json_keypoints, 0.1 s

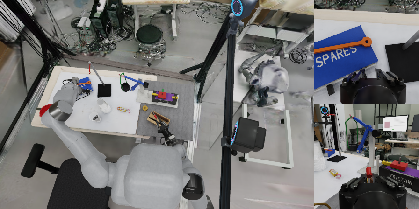R 387 -8 158, 79 57 -24, 59 -81 0, 14. L 590 599 67, 40 4 -91, 10 -100 0, 26. Camera 62 -32 1294, 36 2 -93, 10 -99 1
{"right": {"points": [293.1, -76.6, 187.0, 377.4, 5.5, 158.3, 397.4, -22.0, 158.4]}, "left": {"points": [541.2, 594.3, 177.1, 592.0, 576.6, 67.4, 587.5, 622.3, 67.6]}}

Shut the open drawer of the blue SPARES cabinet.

{"right": {"points": [293.1, -76.5, 187.0, 381.6, -0.1, 158.3, 393.3, -16.2, 158.4]}, "left": {"points": [539.9, 598.2, 215.3, 593.0, 569.1, 106.8, 591.4, 633.4, 107.9]}}
